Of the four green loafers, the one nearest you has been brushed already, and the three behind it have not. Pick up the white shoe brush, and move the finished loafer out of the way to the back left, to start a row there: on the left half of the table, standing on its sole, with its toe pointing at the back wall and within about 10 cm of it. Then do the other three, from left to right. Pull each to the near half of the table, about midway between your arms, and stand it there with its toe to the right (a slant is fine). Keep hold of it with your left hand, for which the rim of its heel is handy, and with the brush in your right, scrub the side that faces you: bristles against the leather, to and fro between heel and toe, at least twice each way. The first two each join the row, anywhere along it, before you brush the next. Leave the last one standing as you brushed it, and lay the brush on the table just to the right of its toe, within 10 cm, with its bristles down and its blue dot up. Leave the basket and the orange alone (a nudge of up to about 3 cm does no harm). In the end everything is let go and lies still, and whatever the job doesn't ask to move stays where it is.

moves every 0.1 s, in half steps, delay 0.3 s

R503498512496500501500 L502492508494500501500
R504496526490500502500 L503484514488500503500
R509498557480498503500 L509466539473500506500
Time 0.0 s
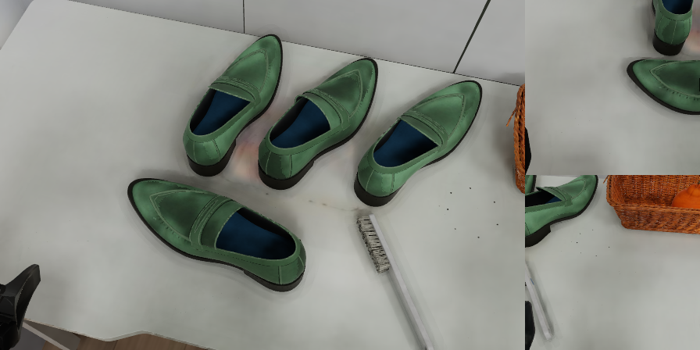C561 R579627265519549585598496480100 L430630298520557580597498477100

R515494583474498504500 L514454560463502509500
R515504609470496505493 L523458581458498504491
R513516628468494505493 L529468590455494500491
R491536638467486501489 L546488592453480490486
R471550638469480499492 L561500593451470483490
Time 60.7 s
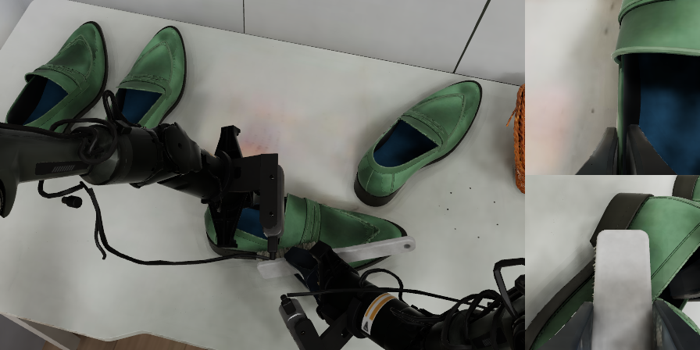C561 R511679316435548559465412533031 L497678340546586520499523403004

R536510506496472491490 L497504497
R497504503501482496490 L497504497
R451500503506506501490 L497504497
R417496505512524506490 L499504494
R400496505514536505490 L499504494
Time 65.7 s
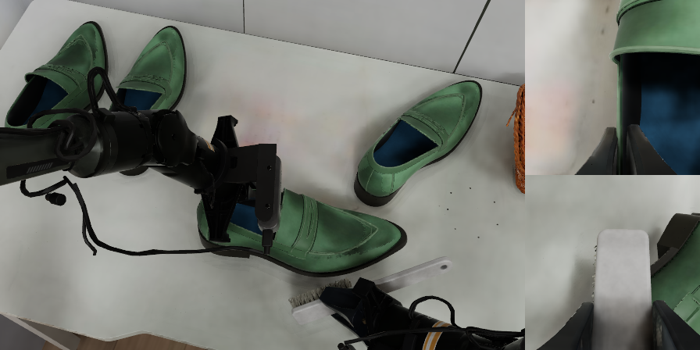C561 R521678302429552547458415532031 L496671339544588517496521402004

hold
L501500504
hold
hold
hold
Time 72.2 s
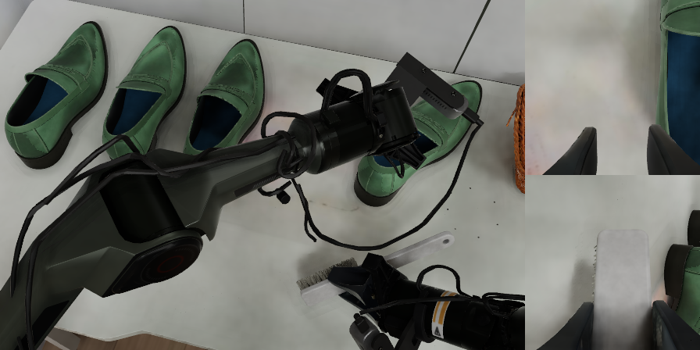C561 R524679309426552542458415531031 L537664362512584553577525441026

L512486497
L509484496
L509486496
L509488496
L507490494
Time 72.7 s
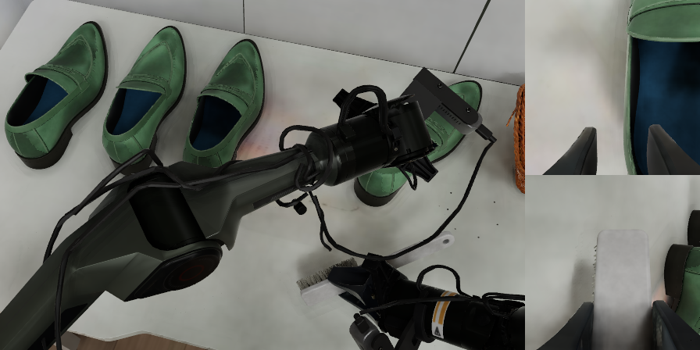C561 R524679309426552542458415531031 L541668361513584552575526439026

L503494497
L501496498
hold
hold
hold
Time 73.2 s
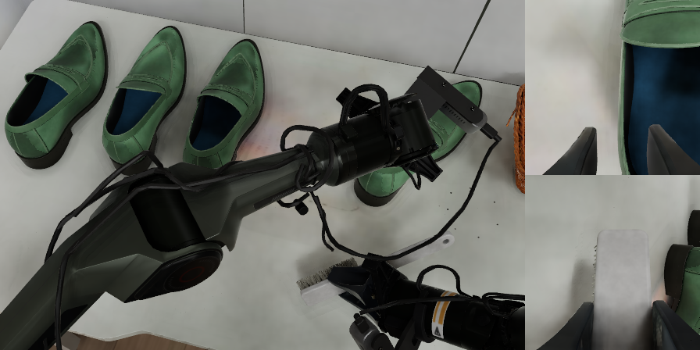C561 R524679309426552542458415531031 L542667360515584552574525438026

hold
L505514511
L509532521500502498500
L512556534
L511578547
L510572543
L506556536
L507532521
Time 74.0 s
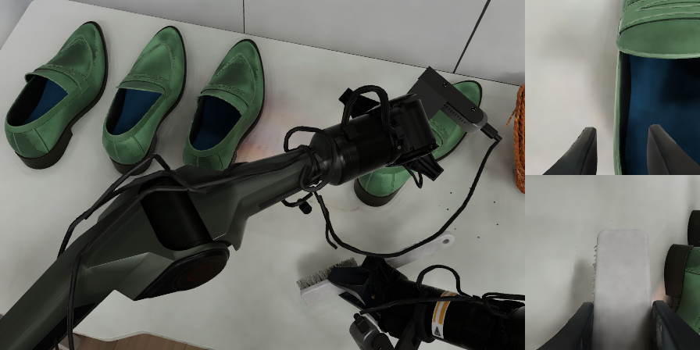C561 R524679309426552542458415531031 L544671363516584551574524438026

L505514511
L502508508500502500474
L499508506500502500474
L497510505500500500489
L497512503
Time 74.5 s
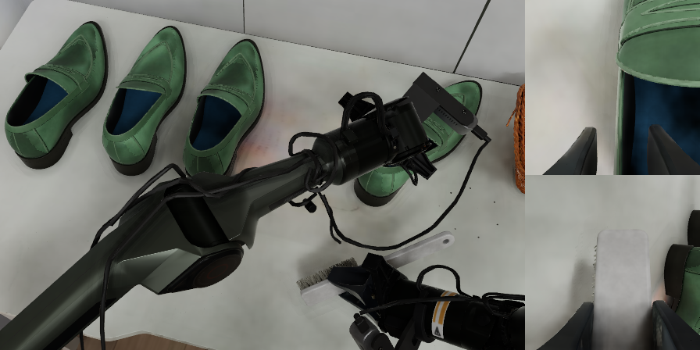C561 R524679309426552542458415531031 L545678367516584551574524437019

L497512503
L499512502
L493490497
L488468493
L483448490
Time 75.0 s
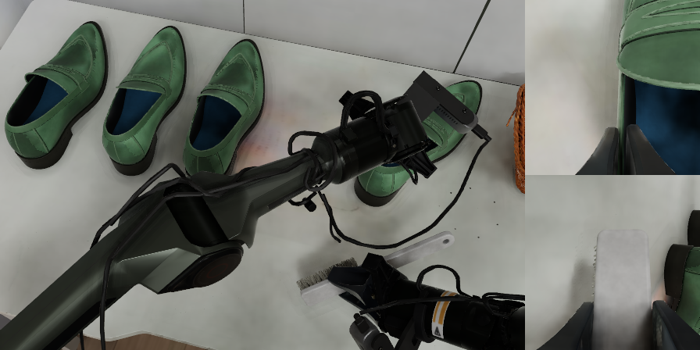C561 R524679309426552542458415531031 L545678368516584551574524437004

L480432486
L488436491
L499440496
L509442502506502492498
L513442503506502490498
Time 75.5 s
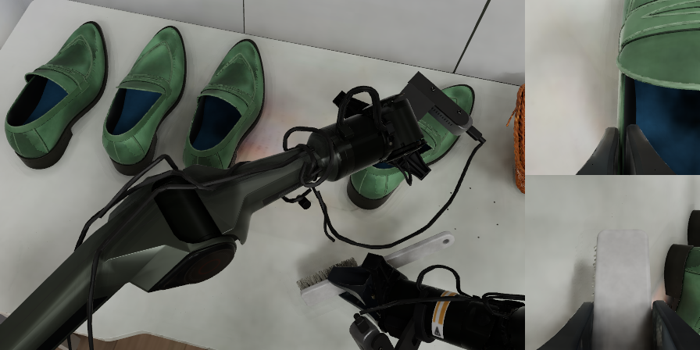C561 R524679309426552542458415531031 L542677366513586549573525437004

L514444505506502490498
L514444505508502490498
L514448505506502490498
L514460505506500492498
L511478504505502495498
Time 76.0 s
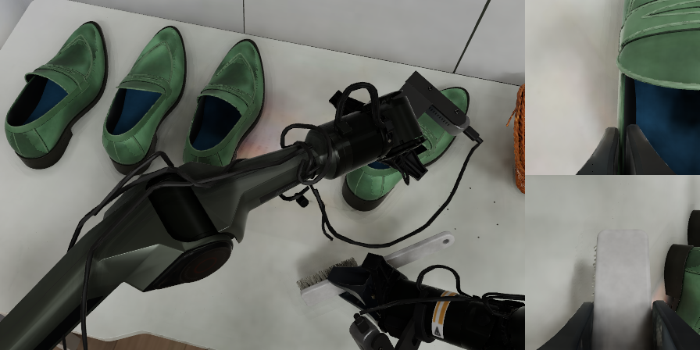C561 R524679309426552542458415531031 L541675365512587548573525436004

L504494501
L500500502
hold
hold
hold
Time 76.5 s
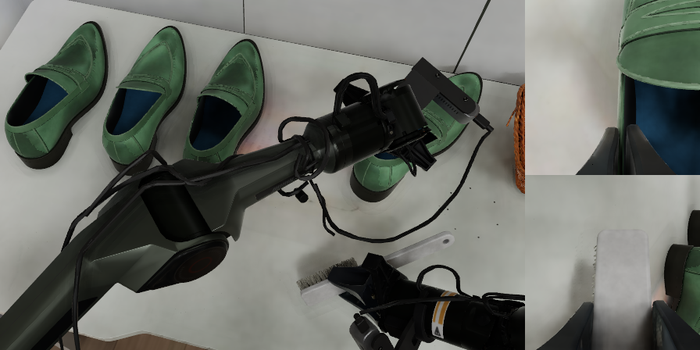C561 R524679309426552542458415531031 L542669365516585550574524437004

hold
hold
hold
hold
L496492501498506500498
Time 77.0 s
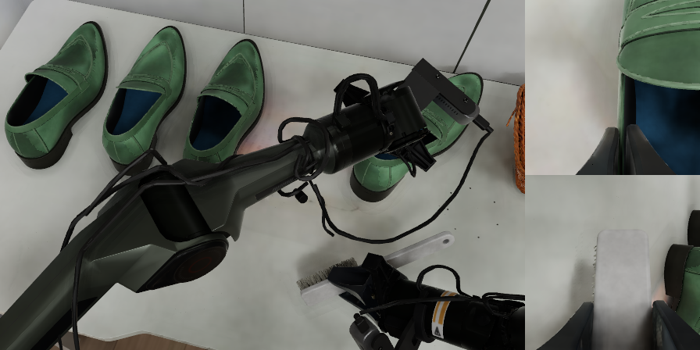C561 R524679309426552542458415531031 L542670365516585551573524436004

L492484502496512499498
L473480500494532499498
L456478496492550500498
L438480482494560499498
L427482470498564499498
L420490455501558496498
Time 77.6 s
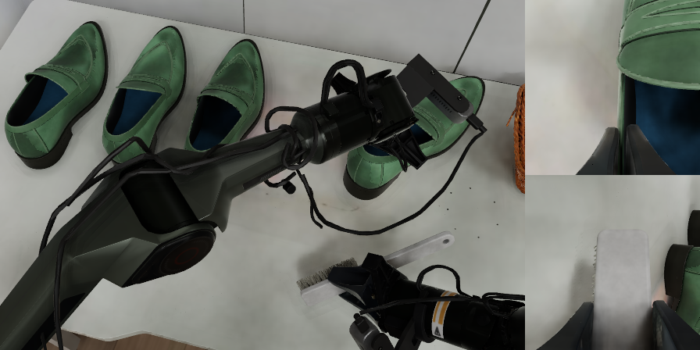C561 R524679309426552542458415531031 L539667365521586547566523428004

L424494440503554493498
L432502428502548491498
L435508423502544491498
L441522423503536493498
L445532424503532493498
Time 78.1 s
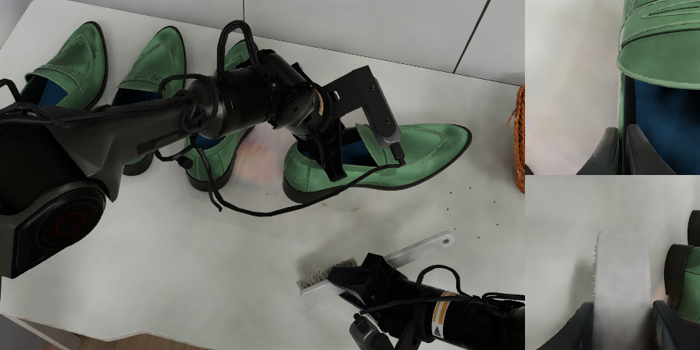C561 R524679309426552542458415531031 L521664358538587532531521407004

R509492494 L461546437501524496498
R518482490502498501490 L472554449499518496498
R542486476500496502490 L485552469497508497498
R559496462 L492548483
R546504467497496503490 L498540492
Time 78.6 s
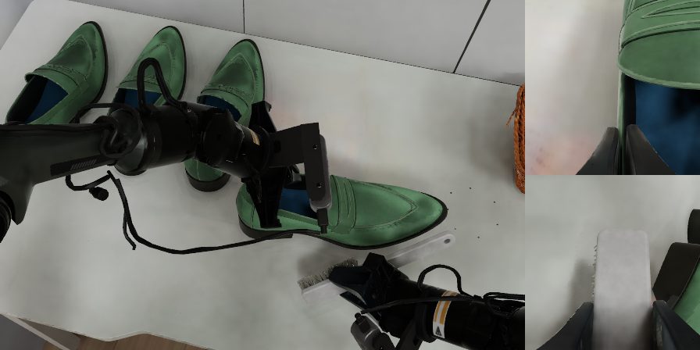C561 R524678309426552542458415531031 L509668342548585523506523403004

R526508478499494502490 L501540494494498499498
R507504488499494502490 L499536488492498500498
R498500492 L499530486490498500498
R497496495 L498526484488498501498
R496496499 L498524484488498503498
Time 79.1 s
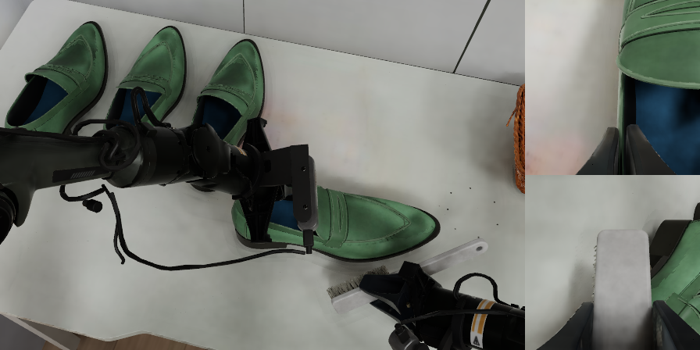C561 R534679306425553541457415531031 L508673341551582525504527404004

R496496499 L498524484488500503498
R498496499 L498524484488500503498
R498496499 L501520485490500500498
L501512487492500500498
L500506492
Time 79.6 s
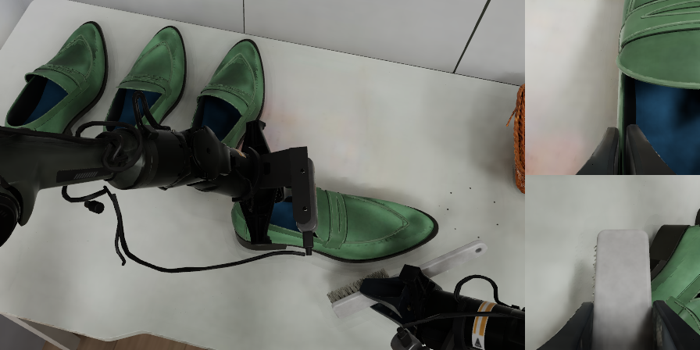C561 R534679305425553540457415531031 L508675341551583525505526404004

L499502494
L499502496
hold
hold
hold
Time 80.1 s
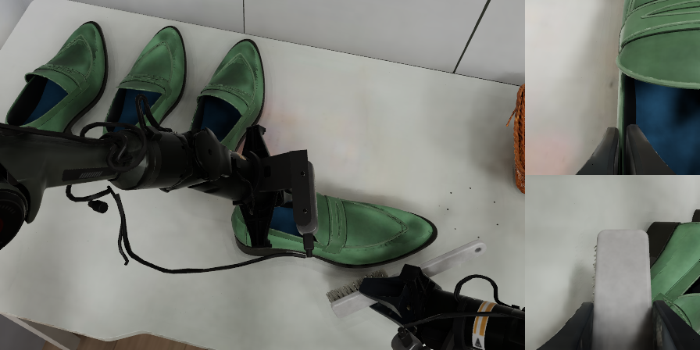C561 R533678305424552540458415531031 L508676340550583523505523403004

R507504511500498498490 L500512500
R515506521499496496490 L500524500
R529512545496492491490 L500522500
R543518560492488485490 L498512500
R539520561492490485490 L498512499
R531518554493494487490 L498512499
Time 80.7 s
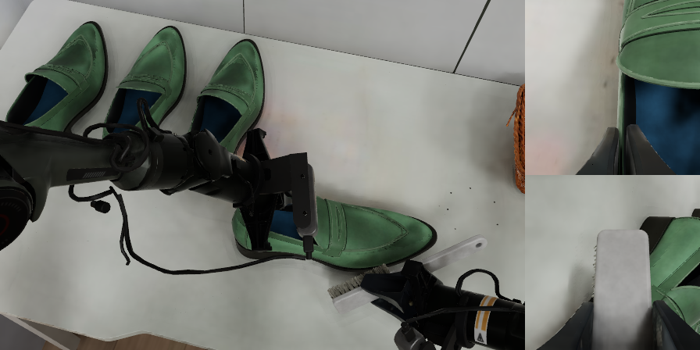C561 R535678307423551538458415530031 L508678339551583521505522403004

R518514543496498491490 L496512499
R511510540499502494490 L496512499
R492504527501500498490 L498512499
R475500518504498499490 L497512497
R441496512511510502490 L497510497
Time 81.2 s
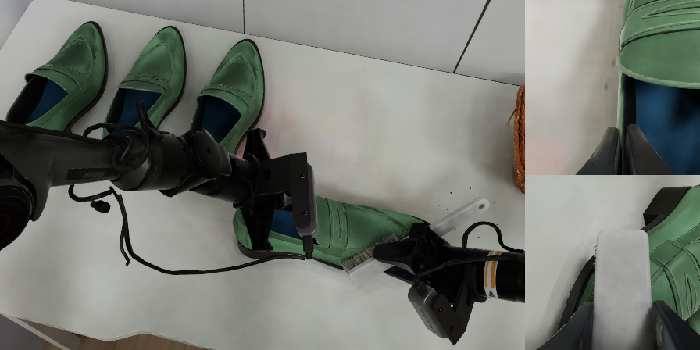C561 R540680318424557532451418530031 L508678340552583522505522403004

R412494512515526505490 L497508497
R397494508517538504490 L497508497
R397490508519542504490 L497508495
R419490515518546500490 L497508495
R441490522516548500490 L499506494
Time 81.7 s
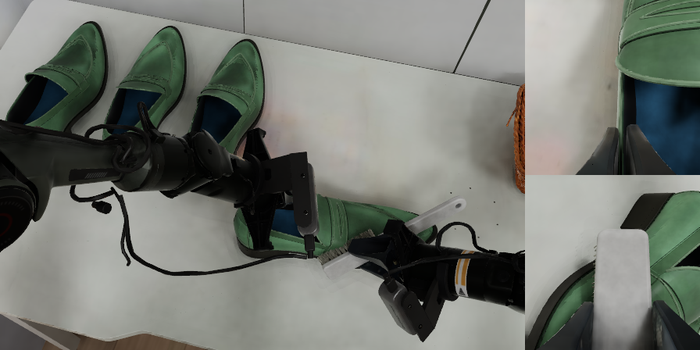C561 R529680319424553538456415530031 L508678340551583523507523403004

R485490524510540500490 L499506494
R521492522504530499490 L497506495
R566496520497504497490 L499506496
R601498518491484496490 L499506496
R626504522484474493490 L499506494
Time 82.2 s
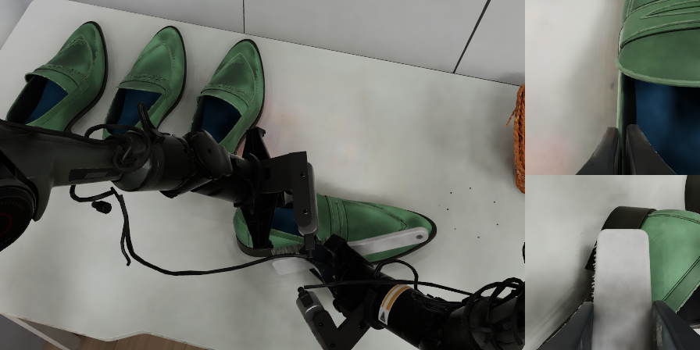C561 R515681318437551559462414534031 L508678341551583524507523403004

R631512523481468490490 L499504494
R606510516485464489490 L499504494
R584506507489464490490 L499504494
R535504502496474493490 L499504494
R496498501501484498490 L499504494
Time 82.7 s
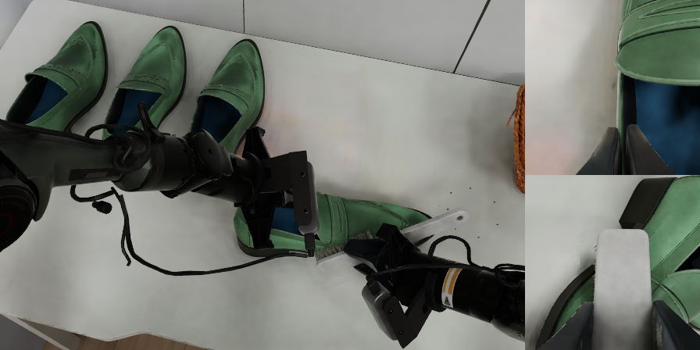C561 R532681320428554543457416533031 L508678341551583524507524403004

R445494503509508502490 L499504496
R411490504514524507490 L499504496
R394488502518534508490 L499504496
R397486506520540506490 L499502496
R419488513519546502490 L499502496
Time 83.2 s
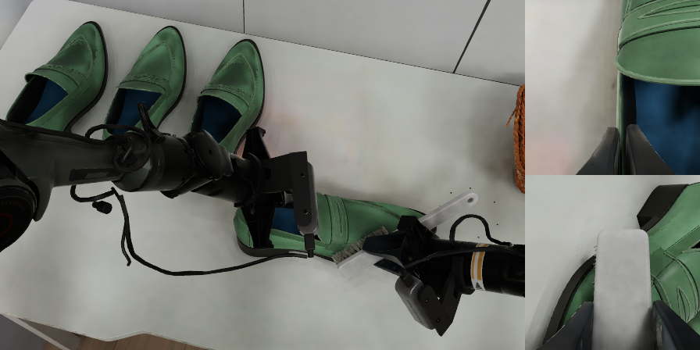C561 R534681320424555534453417530031 L508678341551583524507524403004

R439488518517548502490 L499502496
R486490520510540500490 L499502496
R523492517504528499490 L499502496
R566496518497502497490 L499502496
R600500516490484494490 L499502496
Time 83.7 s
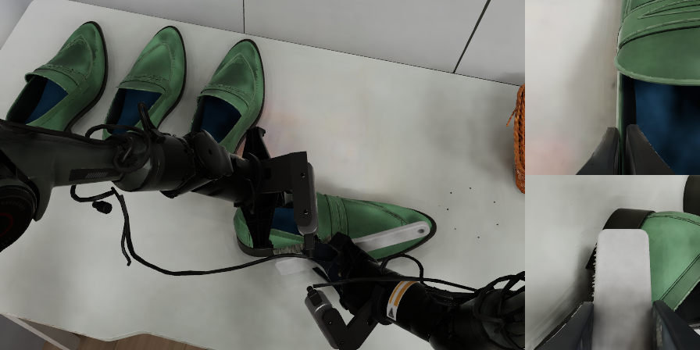C561 R515681319435550557462413533031 L508678341551583524507524403004

R623506519484474493490 L499502496
R628512521481468490490 L499502496
R606510514485464489490 L499502496
R584506507489464488490
R535504502494474491490
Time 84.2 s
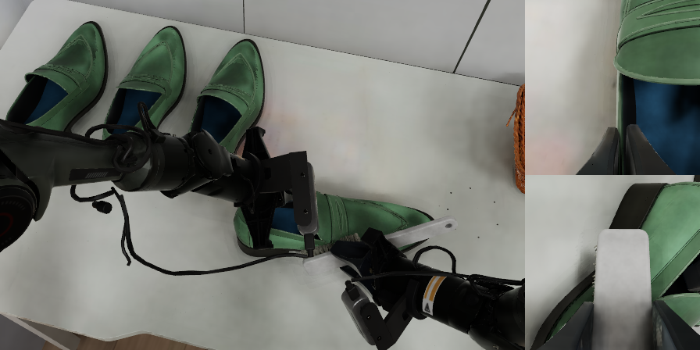C561 R528681319430553549459415534031 L508678341551583524507524403004

R496500501501484498490
R445494501509506504490
R410490502516524507490
R391488501518534508490
R395484506520540506490
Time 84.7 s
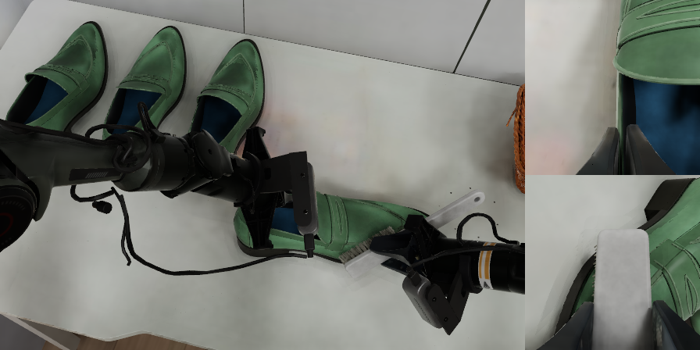C561 R538681320425557532451418530031 L508678341551583524507524403004

R419486513517544502490
R439486518517548502490
R484490520511538502490
R523492517504528499490
R567496515497504497490
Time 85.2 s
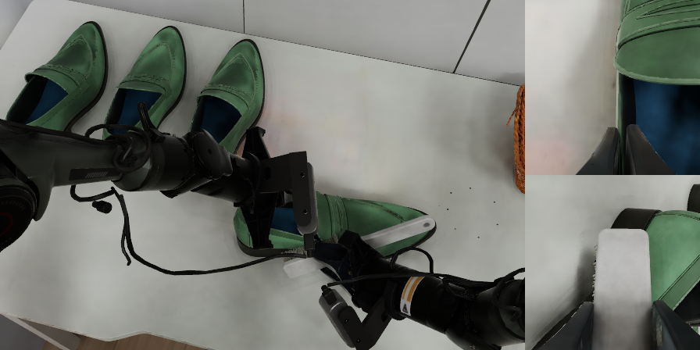C561 R517681318432551552460414532031 L508678341551583524507524403004

R600502514490486494490
R623506519484472493490
R628512521481466490490
R606508514485464489490
R583506505489464488490
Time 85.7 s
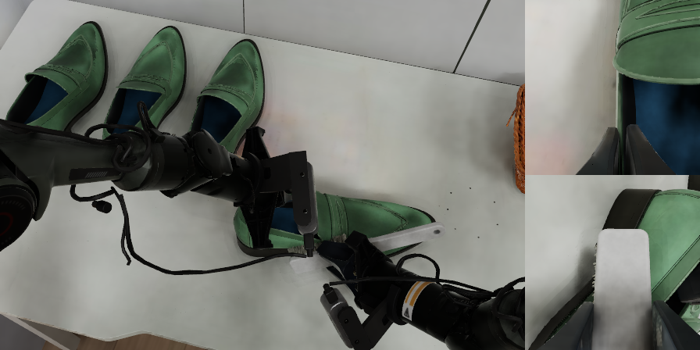C561 R523681319433552554461414534031 L508678341551583524507524403004

R549504489492476492490
R523496476497488495490
R505482450
R495470427
R494470432
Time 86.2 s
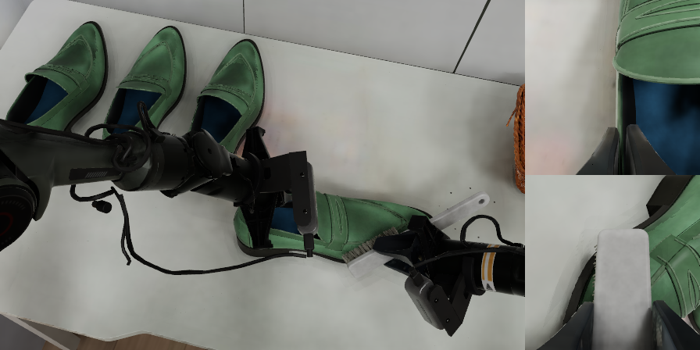C561 R541681320426558533450419531031 L508678341551583524506524403004

R496478446
R500486473
R501492487
R501496494
R499496496
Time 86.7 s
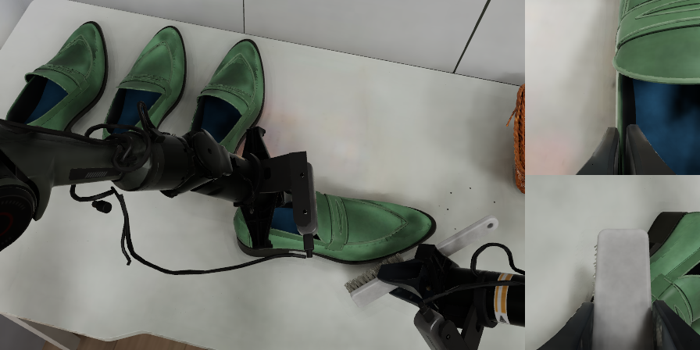C561 R540677308425558532450419531031 L508678341551583524506524403004

R499496496
hold
hold
hold
hold
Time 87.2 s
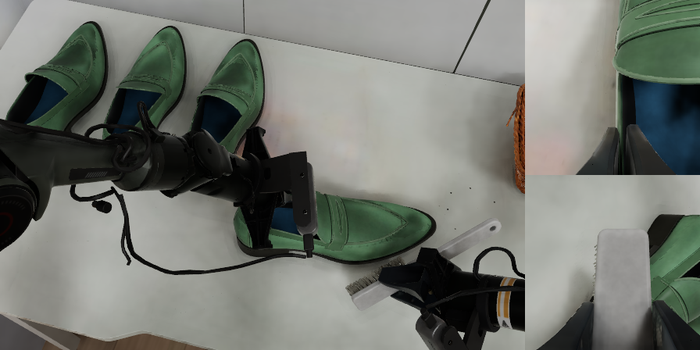C561 R540676308425558532450419530031 L508678341551583524506524403004

hold
R503494505497506503490 L500494500
R506486509495512505490 L500486500
R518476525487528515490 L500488500
R528470539479542523490 L500490500
R541468554470558532490 L500492500
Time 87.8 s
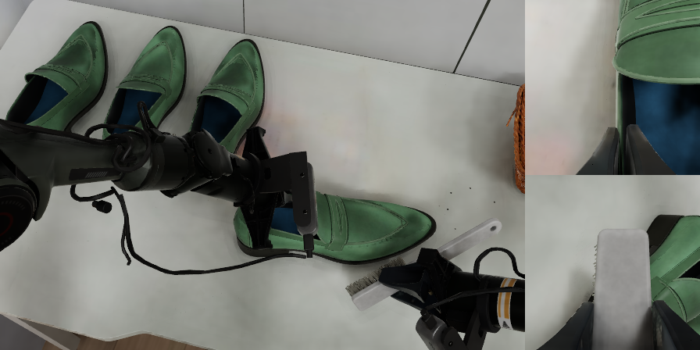C561 R540675308425558533450419530031 L508678341551583524506524403004

R552468566465568537490 L500492500
R558472573464574539490 L500492502
R562476574464576541490 L500492502
R562482572464576541490 L500492502
R565490569464576539490 L500492502
